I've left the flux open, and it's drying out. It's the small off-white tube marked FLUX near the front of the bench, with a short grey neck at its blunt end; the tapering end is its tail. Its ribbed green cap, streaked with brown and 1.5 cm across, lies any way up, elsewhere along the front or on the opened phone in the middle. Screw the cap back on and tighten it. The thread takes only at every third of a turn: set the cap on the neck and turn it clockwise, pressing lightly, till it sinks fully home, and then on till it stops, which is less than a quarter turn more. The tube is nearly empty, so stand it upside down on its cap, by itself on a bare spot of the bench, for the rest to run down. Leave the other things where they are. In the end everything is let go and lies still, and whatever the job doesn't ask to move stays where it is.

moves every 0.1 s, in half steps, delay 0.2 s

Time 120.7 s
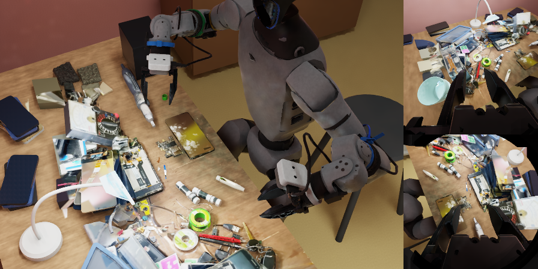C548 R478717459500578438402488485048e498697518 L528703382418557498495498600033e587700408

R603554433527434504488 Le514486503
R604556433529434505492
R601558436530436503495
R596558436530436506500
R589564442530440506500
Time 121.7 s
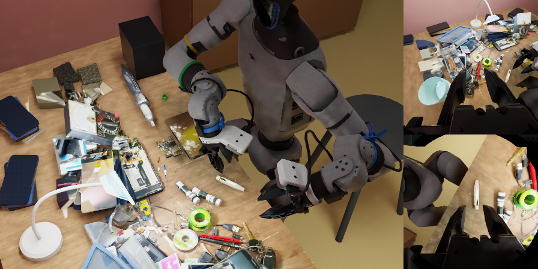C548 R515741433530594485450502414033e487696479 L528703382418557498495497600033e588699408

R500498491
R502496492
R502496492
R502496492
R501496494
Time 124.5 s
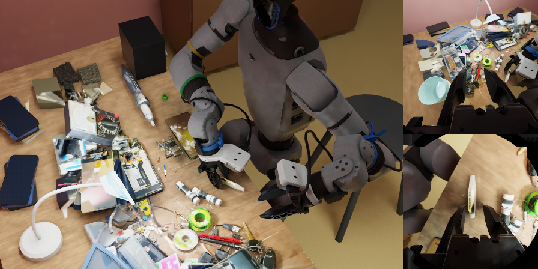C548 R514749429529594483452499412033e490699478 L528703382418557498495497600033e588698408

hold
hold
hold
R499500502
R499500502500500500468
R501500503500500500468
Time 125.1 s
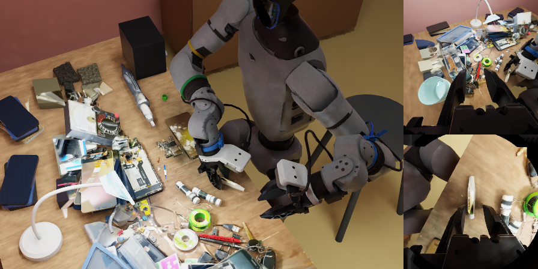C548 R514749429529594483452499413033e490699478 L528703382418557498495497600033e588698408

R501500503500498500482
R501500503500500500493
R499500502500500500495
R500500500500500500495
R502500501500498500495
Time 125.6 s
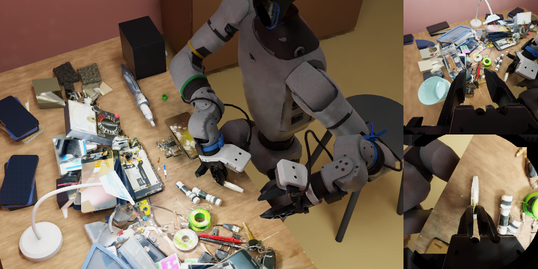C548 R514749429529594483451499413006e490699478 L528703382418557498495497600033e588699408

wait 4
R500474500 L489506522509504500500
R500450500 L480514541518508500500
R482424509481508502495 L464524573531516500500
R464416518465516503495 L457532592540518500500
R446418527448522506495 L452536606546520498500
R445422522439522510495 L453540608546522496500
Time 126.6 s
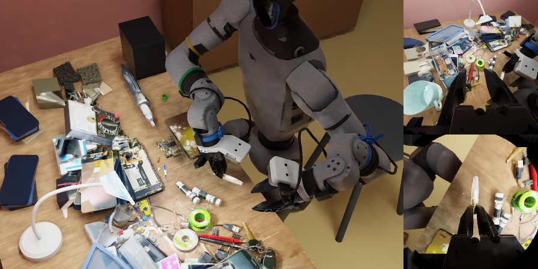C548 R511739432527593476449493414006e488697484 L523706392417555511502484599033e585702408

R440438522434524512495 L454540611546524496500
R437448518430522515495 L454536616548526497500
R435462519429520516495 L451532616549526500500
R432468520431520517495 L454530616548526502500
R444474515442516514495 L451532612545524500500
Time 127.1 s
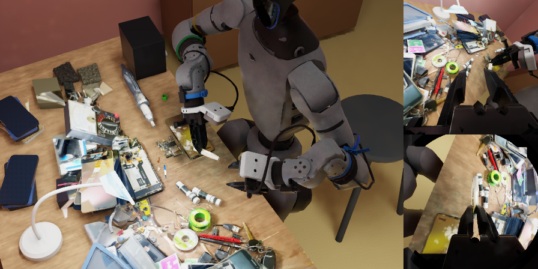C548 R499731439513578439436460434006e491698510 L514713410421549536513456589033e577708408

R453478510452512512495 L449530608539524502500
R472482502471506508495 L453526586527518500500e475518519
R486492502487504503495 L458522566515512501500e486508506
R495496502 L474508543507508504500
R496500503 L486498529504506504500
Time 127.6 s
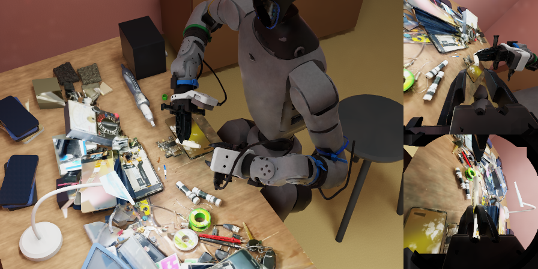C548 R490728442500554416436435459006e502695525 L503720430427537557522433571033e570715415

L495494515503504504500
R498502504 L496494512
R498502504 L496492512503504504500
L498492513503506504500
L499492511
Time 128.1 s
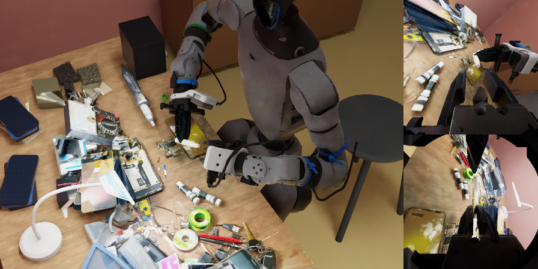C548 R489727442500553415436435460006e502695525 L501722433427535559523432569033e569715415

L499494506
L500496504
hold
hold
hold
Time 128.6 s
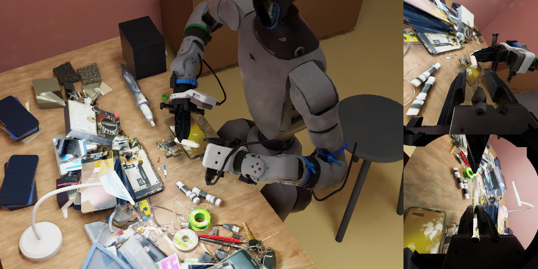C548 R489727442500553415435435460006e502695525 L501721434428534561526432568033e568716415

hold
L493502505496498498500
L488506512495496497500
L481514520494496495500
L477520524494496495500e490504502
L471522526496498496500e489502495
L470520525
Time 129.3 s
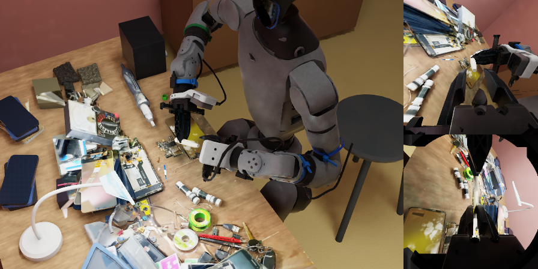C548 R489727442500553415435435460006e502695525 L498722437427537558523434571033e566717417

L472514524
L479516516
L488510507498498499468
L495506502498498499468
L496504498498498499481
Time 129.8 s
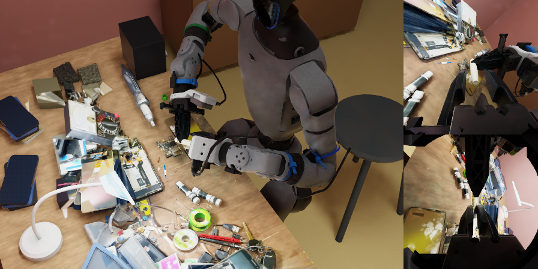C548 R489727442500553415435435460006e502695525 L493725442428537558523433571019e563717417

L499500502500500500493
L499500502500500500493
L499500502500500500493
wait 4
R501500498500498500527
R501500498500498500527
R501500498500498500520
hold
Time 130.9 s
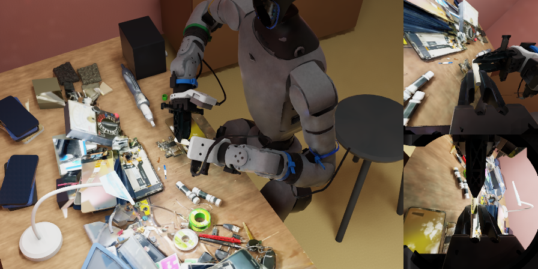C548 R489728443499553415435435460020e502695525 L492725441427538557522434572008e563718417

hold
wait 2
L510496494
L519490485
R499492524498508495500 L531482478
R496486549497516492500 L537478471504498500493
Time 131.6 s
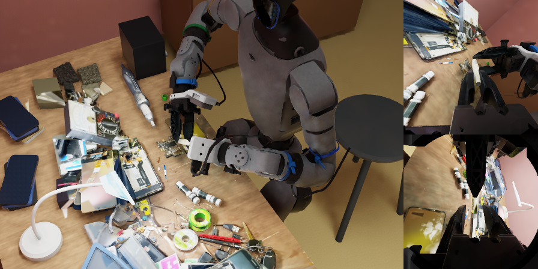C548 R489727442500553415436435459032e502694526 L493725441427538557522434572008e564717417

R490484571493534483500 L525476472513488495493e530486484
R483486574486546478500 L507476477520478492493e521492493
R481490580485554472500 L490476484527472491493
R476490580484556474500 L481480488530468488493
R475490581486558473500 L478484489531466486493
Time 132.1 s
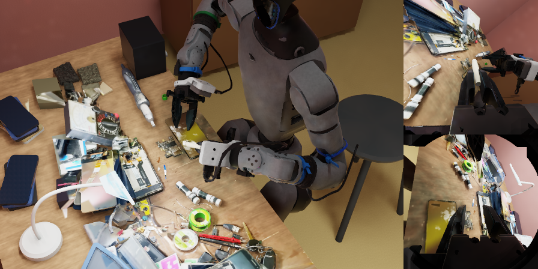C548 R488728456488552415420445477032e511687534 L497721435424537553514430570008e568716415

R473494585488558474500 L478486489531466486493
R473498585489558472500 L484490492526474488493
R473504587486558473500 L487494494521480490493
R474510590487558471500 L495498497512488495493
R476516593490560471500 L497500501508494497493
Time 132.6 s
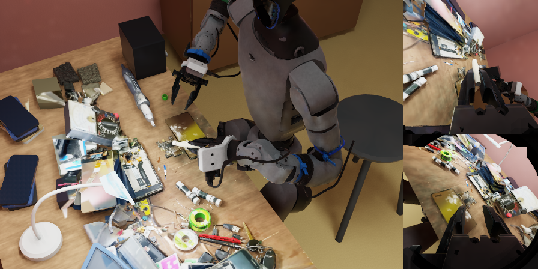C548 R485728477462551423409467524032e524676539 L493717433415534541492417555008e567717419

R481518593491560469500 Le510494489
R482520594491560469500 Le511494487
R481528593491558469500
R481536593491558469500
R483550561494540477500
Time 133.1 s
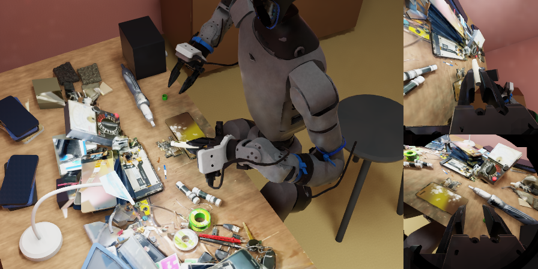C548 R481732494445555438421488560032e531673540 L492717433415534540490415552008e568717418

R488562532498522486500
R501548512503508490500
R513532513507502490500
R514516512507500495500
R511510510506498496500
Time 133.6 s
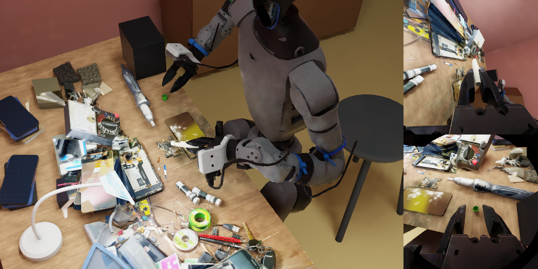C548 R476739502437557448436500577032e532679539 L492717433415534540490415551008e568717419

R509508509
R507506508
R505506507
R504504504
R503502504
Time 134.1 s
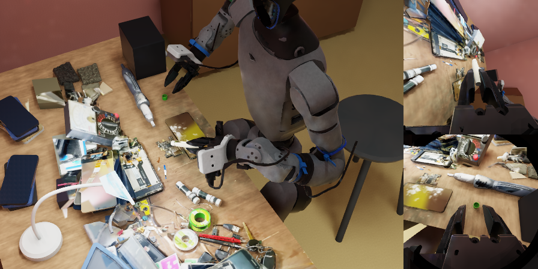C548 R477741502438560448436500577032e532678539 L492717433415534540490415551008e568717419

hold
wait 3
R496504500
R491508500
R489510499
R493514496
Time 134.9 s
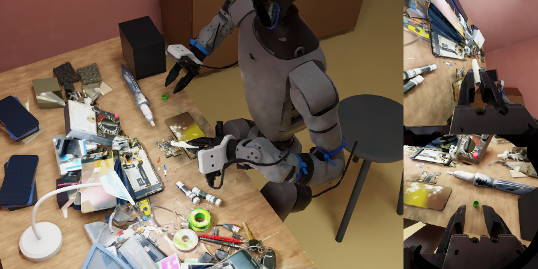C548 R477741503439560449435499576032e532679539 L492717433415534540490415551008e568717419

R493514496
R493514496
R495516497
R496518496
R497516496
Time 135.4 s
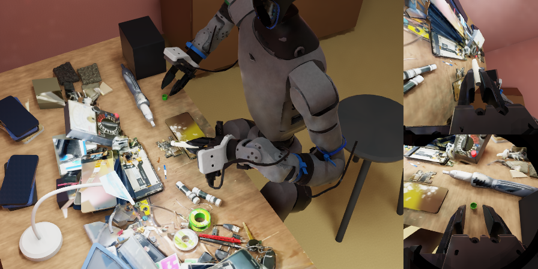C548 R474744503438560449436499576032e531682538 L492717433415534540490415551008e568717419

R498516495
R498516495
R498514495
R500514496
R498514495
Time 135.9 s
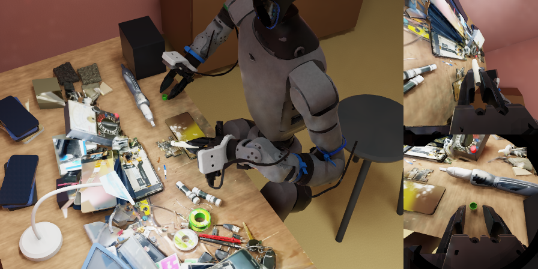C548 R474746502438560449436499577032e530685537 L492717433415534540490415551008e568717419

R498512495
R498514495
R496514494
R498514495
R500500500500500500500
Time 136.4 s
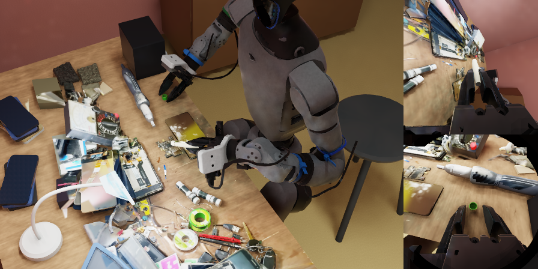C548 R472748501438559449436499577032e530687536 L492717433415534540490415551008e568717419

R500500500
hold
hold
hold
R499500497
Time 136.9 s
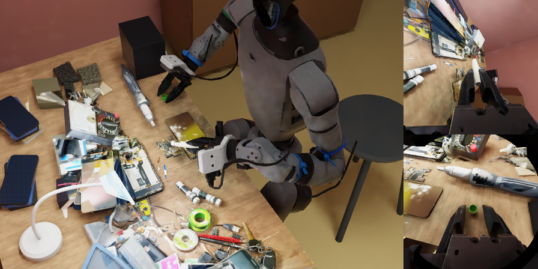C548 R472748501438559448435499576032e530688536 L492717433415534540490415551008e568717419

R501500498500500500468
R501500498500500500468
R500500500499500502482
R501500498497500501487
R501500498498500499487
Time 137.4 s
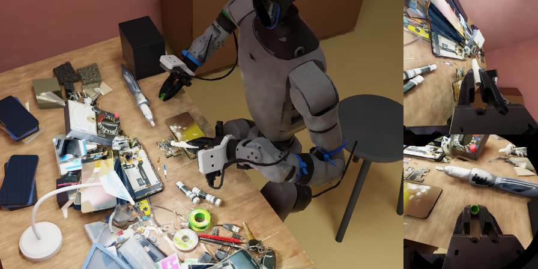C548 R471748501437559449436498577014e529688536 L492717433415534540490415551008e568717419

R500500500500500500487
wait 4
R504484497510490503490
R508466497519480503490
R511466492538456508490
R509476487551440514490
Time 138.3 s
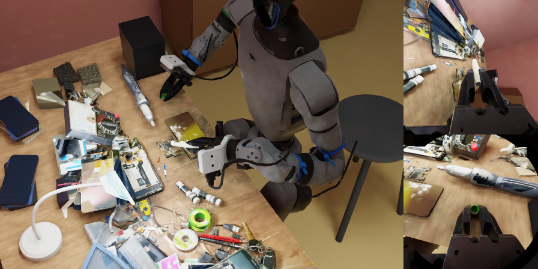C548 R473748501440561449433496574014e529686537 L492717433415534540490415551008e568717419

R507490490560432514490
R504496496563430513490
R501498498564430514490
R502500496564430514490
R507502499565430512490
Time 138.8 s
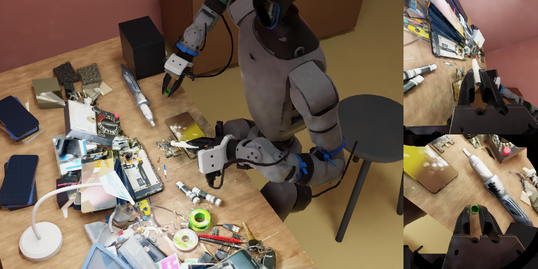C548 R474744501459580456409466523014e518674539 L492717433415534540490415551008e568717419

R505502503565430512490
R506502505565430512490
R507504508566430510490
R509504509568430511490
R508504511570428512490
